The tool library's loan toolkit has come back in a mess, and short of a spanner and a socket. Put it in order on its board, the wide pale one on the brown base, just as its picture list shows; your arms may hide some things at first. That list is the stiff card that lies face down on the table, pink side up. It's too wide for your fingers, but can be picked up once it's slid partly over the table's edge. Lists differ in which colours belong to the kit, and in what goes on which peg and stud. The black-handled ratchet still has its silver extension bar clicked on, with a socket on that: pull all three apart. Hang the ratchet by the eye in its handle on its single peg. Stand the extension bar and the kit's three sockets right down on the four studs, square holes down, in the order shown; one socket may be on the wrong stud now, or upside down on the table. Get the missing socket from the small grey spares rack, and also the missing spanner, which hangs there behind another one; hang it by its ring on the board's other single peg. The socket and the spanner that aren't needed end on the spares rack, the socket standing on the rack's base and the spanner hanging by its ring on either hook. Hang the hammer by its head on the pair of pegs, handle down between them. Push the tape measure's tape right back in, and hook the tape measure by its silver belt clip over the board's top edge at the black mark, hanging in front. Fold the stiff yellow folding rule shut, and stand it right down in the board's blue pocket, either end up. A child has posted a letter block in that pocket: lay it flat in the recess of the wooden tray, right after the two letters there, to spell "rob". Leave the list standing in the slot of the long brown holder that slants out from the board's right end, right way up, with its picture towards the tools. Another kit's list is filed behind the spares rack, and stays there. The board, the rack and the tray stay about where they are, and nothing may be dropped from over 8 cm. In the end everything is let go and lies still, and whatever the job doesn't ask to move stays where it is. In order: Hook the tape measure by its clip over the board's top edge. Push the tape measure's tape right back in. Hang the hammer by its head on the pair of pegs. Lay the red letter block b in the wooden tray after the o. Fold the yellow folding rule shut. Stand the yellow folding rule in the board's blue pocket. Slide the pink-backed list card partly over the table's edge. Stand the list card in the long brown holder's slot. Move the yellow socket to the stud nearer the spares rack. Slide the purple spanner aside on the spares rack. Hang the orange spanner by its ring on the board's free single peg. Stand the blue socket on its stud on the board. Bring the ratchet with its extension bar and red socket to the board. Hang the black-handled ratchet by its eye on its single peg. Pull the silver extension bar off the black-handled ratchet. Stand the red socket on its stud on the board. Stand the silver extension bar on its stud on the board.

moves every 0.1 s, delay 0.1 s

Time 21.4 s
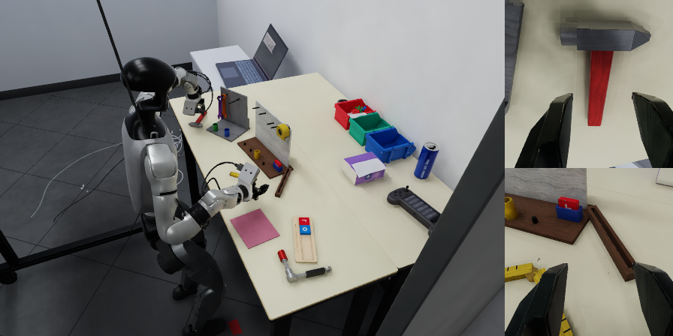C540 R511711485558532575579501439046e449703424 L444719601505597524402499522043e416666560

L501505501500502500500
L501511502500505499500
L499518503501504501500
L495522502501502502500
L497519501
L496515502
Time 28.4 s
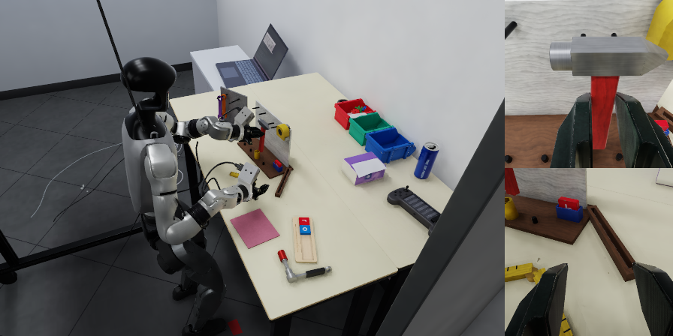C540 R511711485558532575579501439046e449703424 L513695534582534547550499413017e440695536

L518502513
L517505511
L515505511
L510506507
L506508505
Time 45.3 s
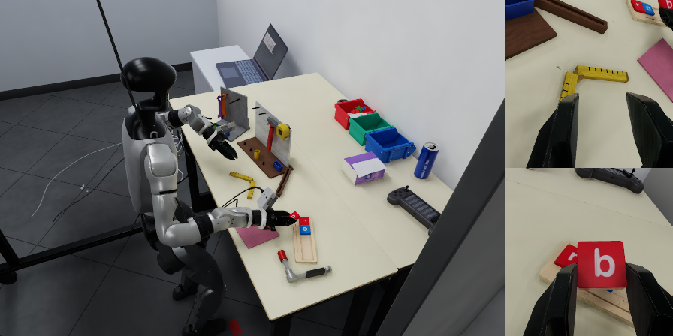C540 R536716447594527520528470409031e452699419 L488708510571554455474460412033e419693547

R513511471510518532490 L501531506533512511500
R508510475509519533490 L501528506530511510500
R504511475508520534490 L501525507527510509500
R501510479508520534490 L501516507517505506500
R499509481508520534490 L502508507509501503500
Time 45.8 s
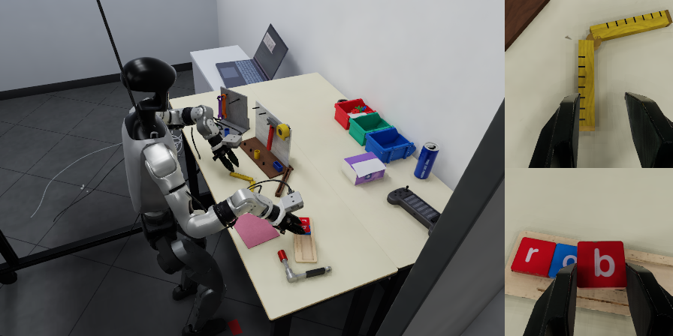C540 R542718439576565503511492401031e467696425 L488719509554579470458494409033e433688548

R496509487506513524490 L503502506503498500500e502494504
R493509492504506513490 L505498504e502494504
R495504494501502504490 L505497503
R501497497 L505496501
R502496499 L504496503
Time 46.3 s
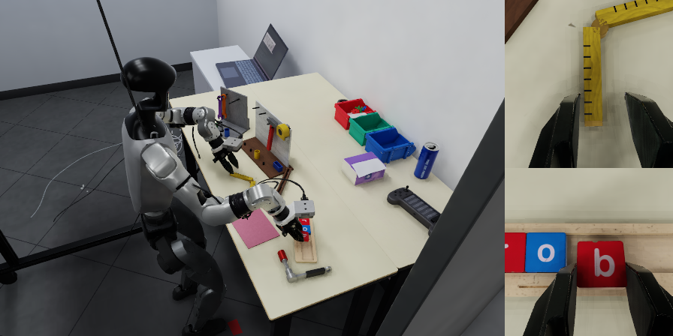C540 R541722435557582497498498400031e477690431 L488721510552582475458498409033e434687548

R502496500 L504497503
R502496500 L502499502
R502497500 L501500502
R501498500
hold
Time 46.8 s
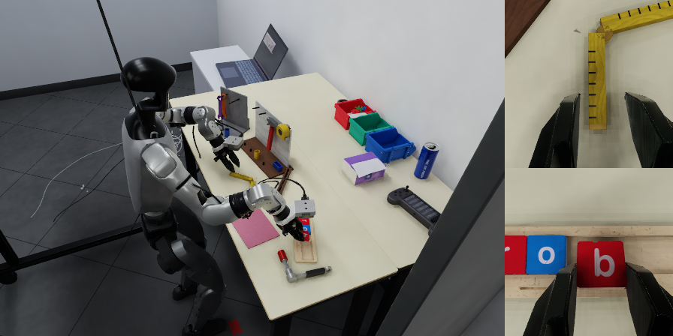C540 R541721435558582498498499400031e477690431 L489720511553581475459499409033e435687548

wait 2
R502504500
R503508500
R504511500
R503513499500501500490
R502512497
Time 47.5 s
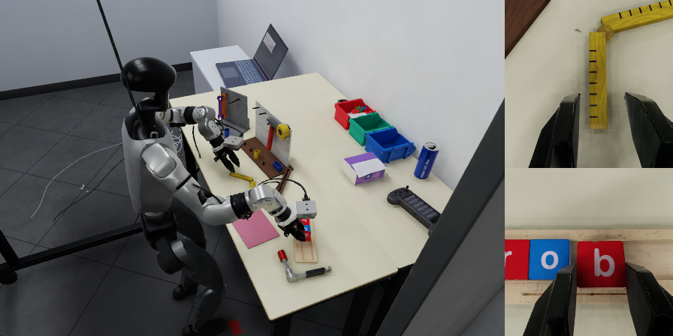C540 R542722436558581500498501400031e477690430 L489720511553581475459499409033e434687548

R501512497
R501509498498500500490
R502506497498500498490
R503504498
R503503498499500497490
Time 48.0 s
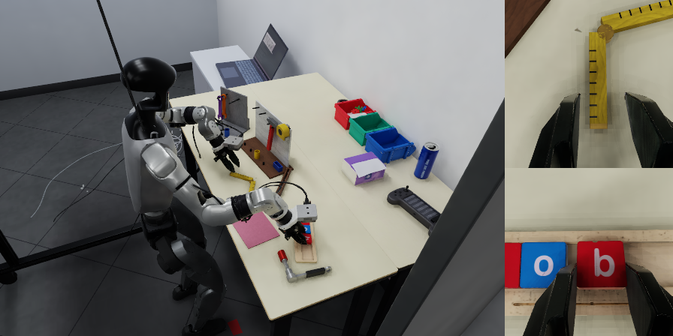C540 R543726436560580499497501400031e476691430 L489720511553581475459499409033e434687548

R502503498498501492490
R500502498498501486490
R500501500498500482490e474518490
R500500501499500481490e473516490
R500500503500499488490
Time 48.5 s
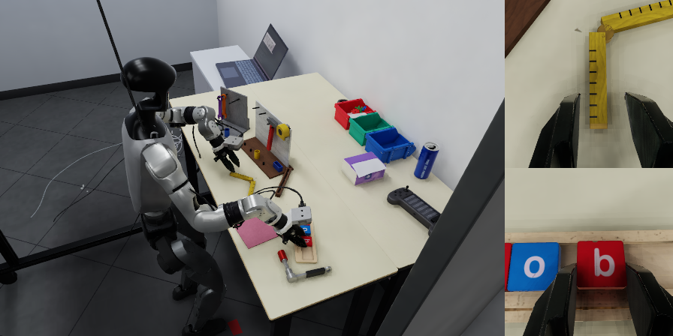C540 R544727434571570497496500400031e471695428 L489720511553581475459499409033e434687548

R501499503500499494490
R500500502
hold
hold
hold
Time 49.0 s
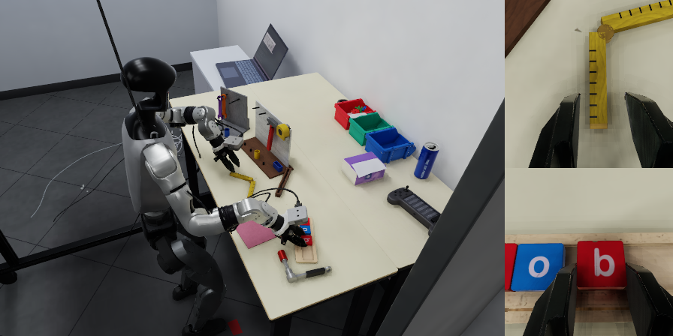C540 R544727435576565498497500400031e467697427 L489720511553581475459499409033e434687548

R499501500500500500514
R499501500500500500505
hold
hold
hold
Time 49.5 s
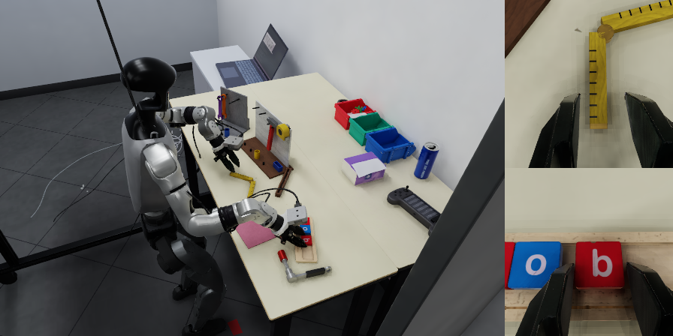C540 R544727435576564498497500400037e467697426 L489720511553581475459499409033e434687548

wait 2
R500498500513501500500
R500495500526501499500
R501495503523501499500
R500497506512501500500
R500500509504500501500
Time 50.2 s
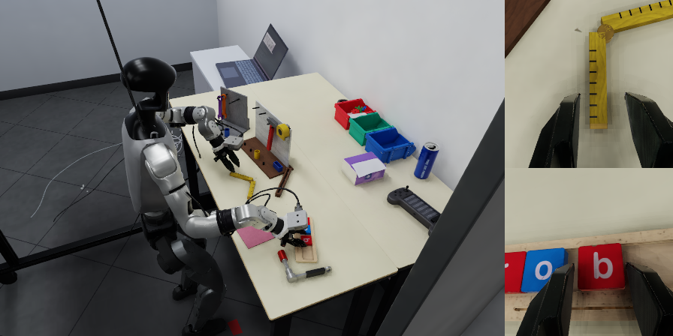C540 R544725436577563510497520402036e466697426 L489720511553581475459499409033e434687548

R500500511
R500500509
R499500506
R499500505
R500500505
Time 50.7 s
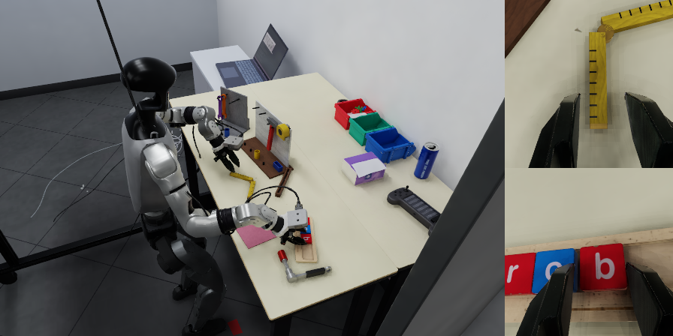C540 R544725437577563511496521402036e466698427 L489720511553581475459499409033e434687548

R500500503
R500500503
R500500502
hold
hold
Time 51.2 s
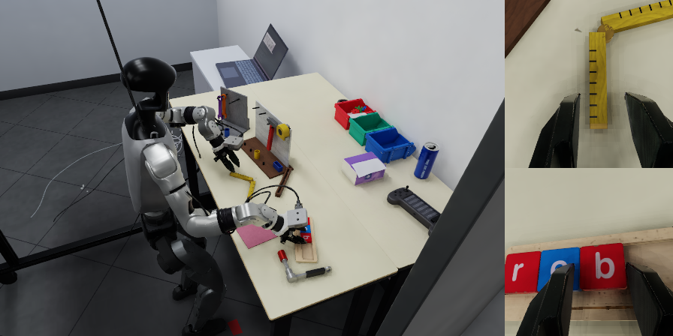C540 R544725438577563512497522403036e466698427 L489720511553581475459499409033e434687548

hold
R500494497
R500489494
R496481500498493499500
R494476506497486497500
R488480518495475495490
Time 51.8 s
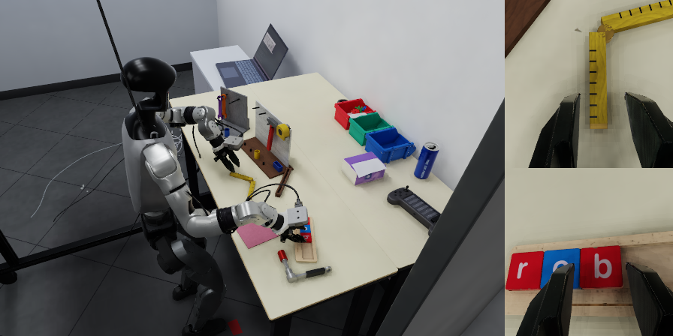C540 R543720439576563516504521402036e466695424 L489720511553581475459499409033e434687548

R482490526494468496490
R478494533494464495488
R479494534495463495493
R478495535496463495490
R477496535496463495493
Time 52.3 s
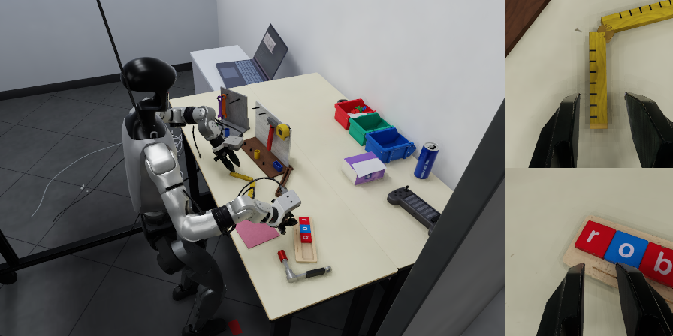C540 R535717450565561546548513414020e465690416 L489720511553581475459499409033e434687548

R475498536497463495490
R475498536497463494493
R476499536497463494494
R477501534496464495500
R476503532496464496494
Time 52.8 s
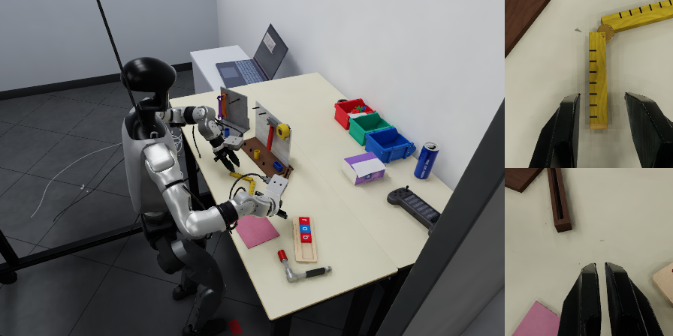C540 R524716468534560573588507453005e468685414 L489720511553581475459499409033e434687548

R476505530495464496500
R476508528495464496500
R476510527495463497500
R477511523494466498500
R480512519494469498500
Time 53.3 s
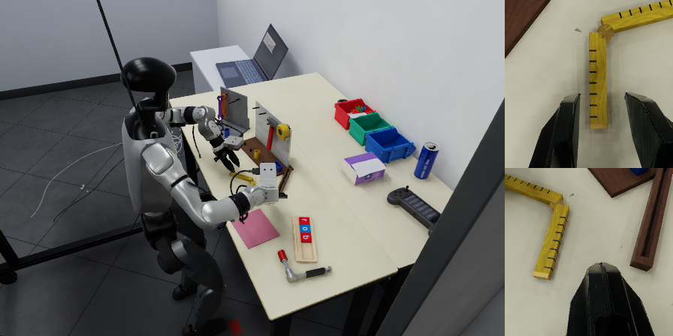C540 R513717483494562578600501507000e477683422 L489720511553581475459499409033e434687548

R484511513495476499500
R488509510496480499500
R495505503497489499500
R499502501498495499500
R502500499
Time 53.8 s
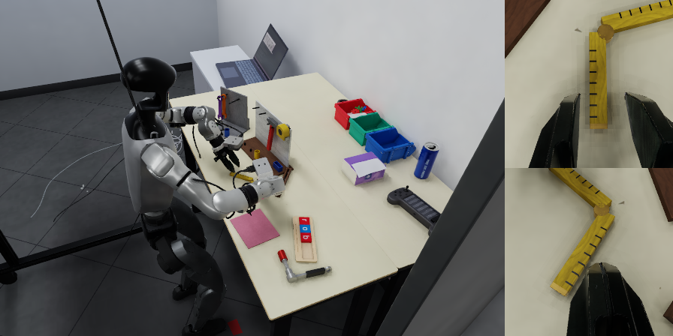C540 R507721488471567568592501538000e482683430 L489720511553581475459499409033e434687548

R502499500
R503498500
R503498501
R502498501
R502498501
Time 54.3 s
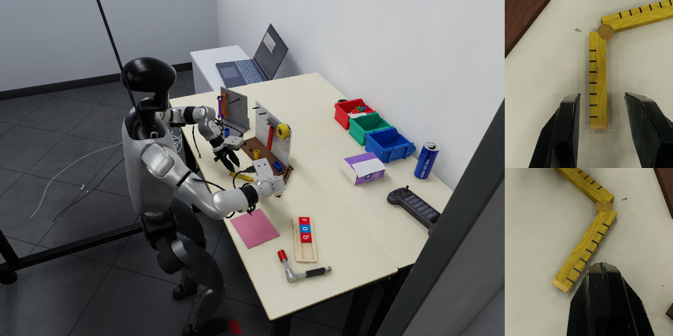C540 R507721488471568568592501538000e482683431 L489720511553581475459499409033e434687548

R501498500
hold
hold
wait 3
R500505500 L500505500
R501510500 L500510500
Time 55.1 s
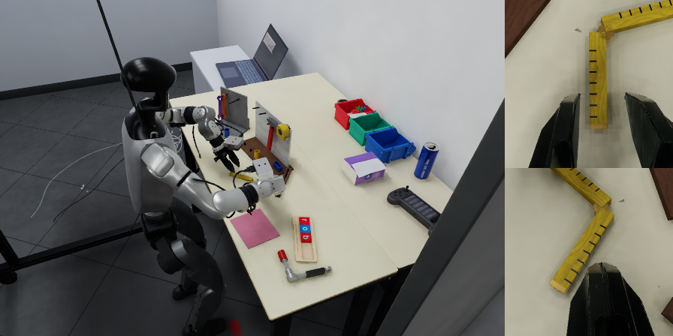C540 R507720488471567568592500538000e482684431 L489720511553581475459499409033e434687548

R501516500 L501514501
R500519500 L502516501
R499518500 L502514501500501500500
R499516499 L502512501
R499511499 L501507500
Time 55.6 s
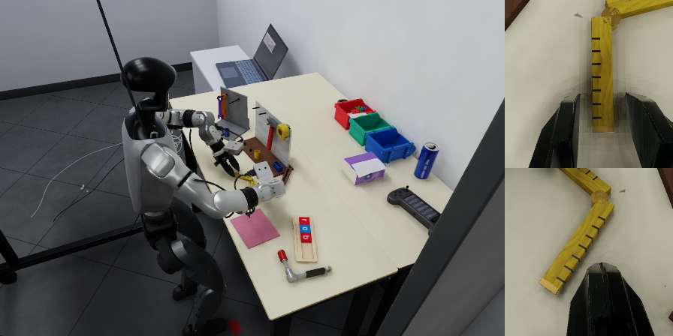C540 R508725489472567569592500538000e482685433 L489726512552581475459499409033e433689548

R499507499 L501503500
R498505499 L501500500500500500467
R498504500 L500500499500500500467
R498504500 L500500499500500500481
R499503500 L500500499500500500486
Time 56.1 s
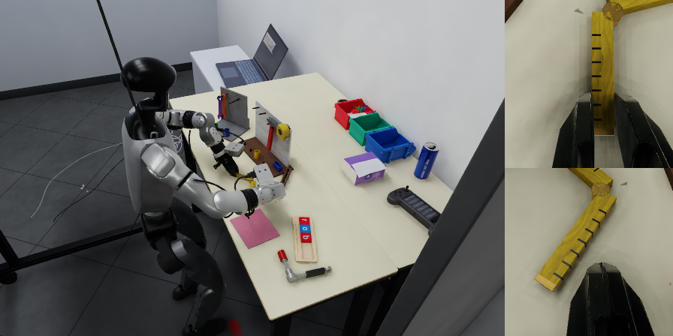C540 R508727489472567568592500538000e481686434 L489727512552582475459499409015e432689548

L500500498500501500486
L500500499500501500486
hold
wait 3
R494500498
R488500497
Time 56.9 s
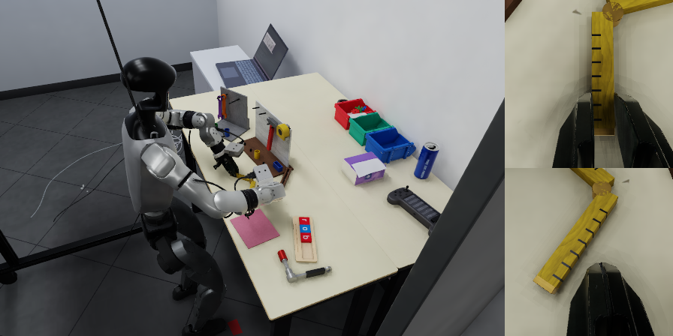C540 R507727489472568568592500538000e481686433 L489727512552582475458499409015e432689548

R482499497
R479499498
R478499500
R477499502
R478499505
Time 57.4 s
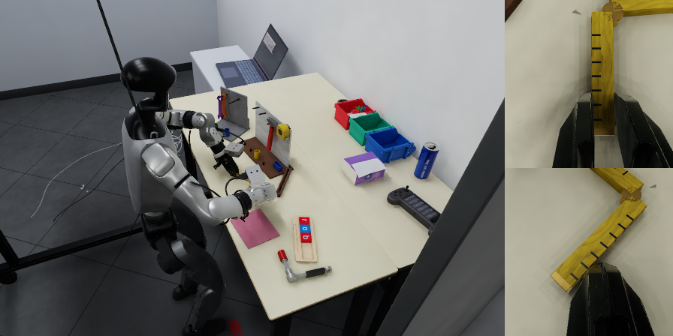C540 R501727488472568568592499538000e478687428 L489727512552582475458499409015e432689548

R478499507
R480500509
R481499510
R482499512
R482499514
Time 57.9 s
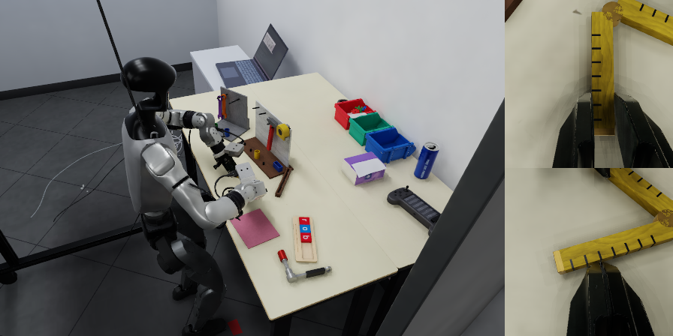C540 R492727492472568568593500538000e475688426 L489727512552582475458499409015e432689548

R485500514
R488500513
R493500508
R496500504
hold
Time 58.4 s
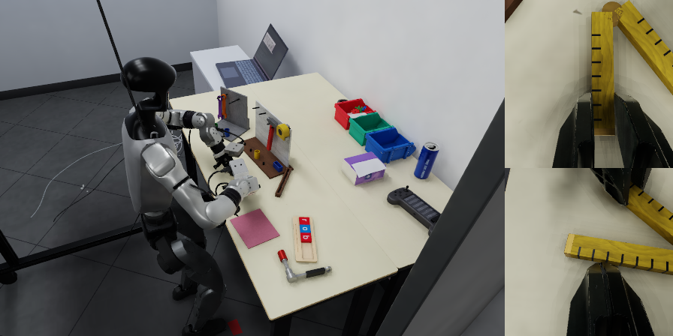C540 R488727496471567568593501538000e475690427 L489727512552582475458499409015e432689548

hold
hold
R501494498
R503488494
R511484486500501500500 L500495502500502500490
R517482480500502500500 L500491505500504500490
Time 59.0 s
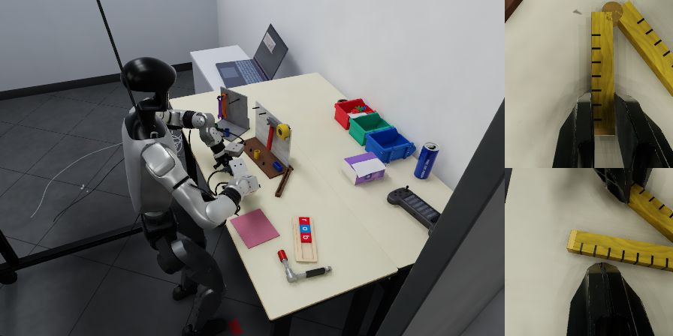C540 R489726494472569567593501538000e475688425 L489727512552582475458499409015e432687549

R527485470499504499500 L499492515500513500490
R533490463497506499500 L499495523499521500490
R540492455494509499500 L500498533500527499490
R542493450492510498500 L499500533499531499490
R542493450491511497500 L498502535500532499490
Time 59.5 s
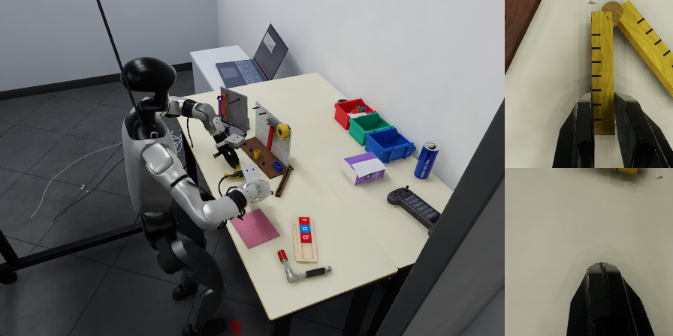C540 R500723480477574564595502531000e476682420 L488725521544581462437498422015e430678554

R541493453490512497500 L498503534501531499490
R537495458489512496500 L498502531501527499490
R534497460489512496500 L498501530501523500490
R527499466490510497500 L499504520501516500490
R524500470490509497500 L499507514501510499490
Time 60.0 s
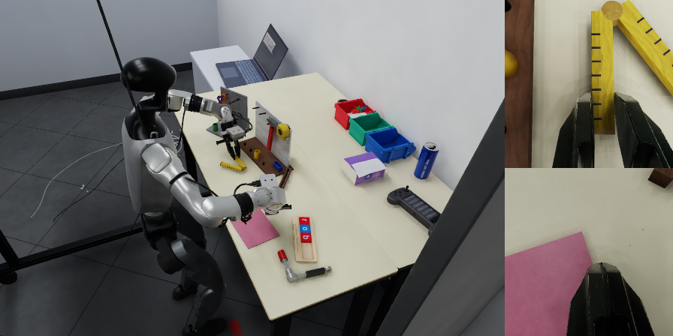C540 R515721462490583555599502516000e478677418 L488725534526581447412498453015e431674556

R518501475492507498500 L499505508501504499490
R515501479493506498500 L500501505
R509500486496504499500 L500500502
R506499492498503499500
R503498495
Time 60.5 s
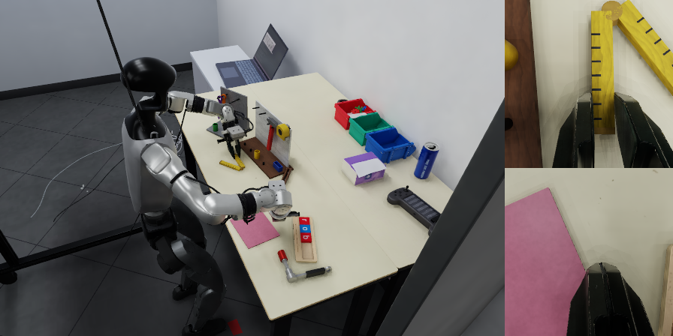C540 R521722455495588547600501508000e479675419 L488727536524581446409499459015e433674555

R503497496
R503497496
R503497496
R502498497
R502498498
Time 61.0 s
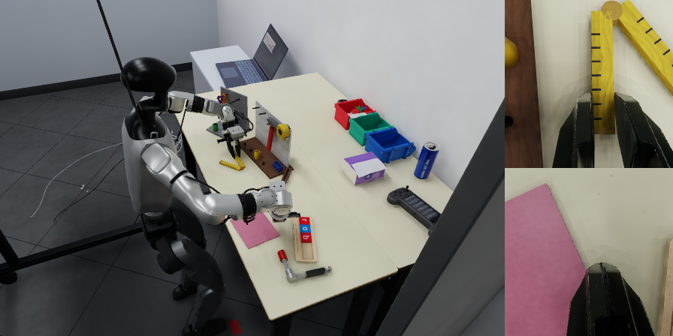C540 R521722454496588547600501507000e479675419 L488727537524581447409499458015e433674555

R501498499
hold
hold
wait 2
L500499500500500500514
L500498500500500500508
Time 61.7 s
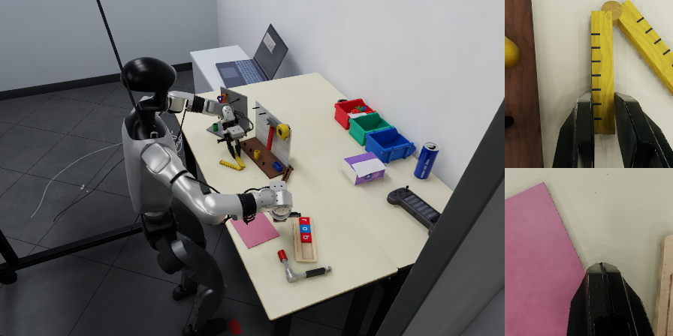C540 R522722454497588547600500507000e479675419 L488727537524581447409499458015e433674555

L500492500500500500508
L500487500
L500482491505499504514
L500481481509497508514
L499487476517494515525
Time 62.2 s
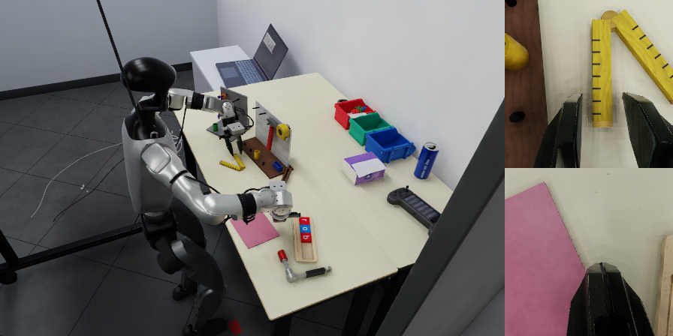C540 R522722453497588547600500507000e479675419 L488722536522584450409499458033e434671555

L496496478523491520518
L495503485528489523522
L494506494530488523514
L495507501532488521509
L495506507533486520500
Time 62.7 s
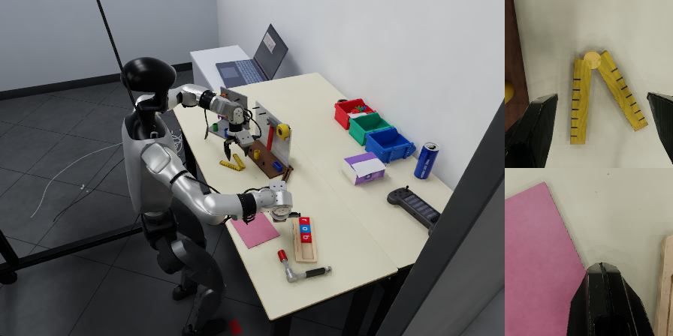C540 R522722453497588547600500507000e479675419 L489719525501598483414492449066e449664546

L495505509534485518500
L496503510534484516500
L498501512524488510500
L500498516514492503500
L501497515506496499500
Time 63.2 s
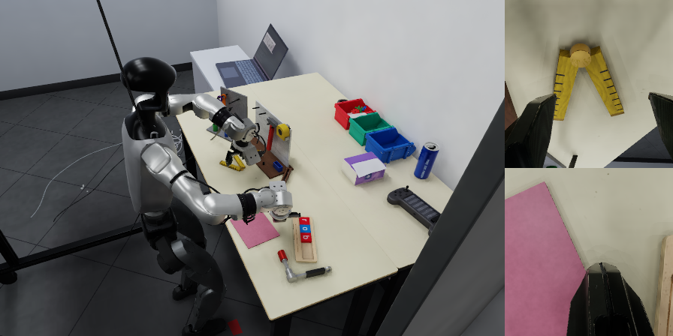C540 R522722453497588547600500507000e479675419 L487721524477595520424495435067e463662524

L502498508504499499500
L502498505504500499500
L502498505504500499500
L502498504
L501499503
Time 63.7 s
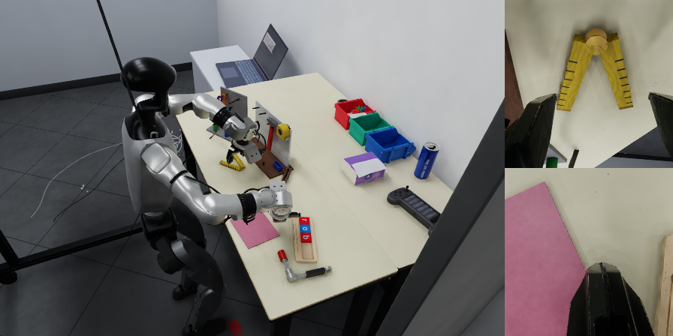C540 R522722453497588547600500507000e479675419 L487721526477595523426498433067e463662524

hold
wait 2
L500505500
L500509501
L500514501
L500517501
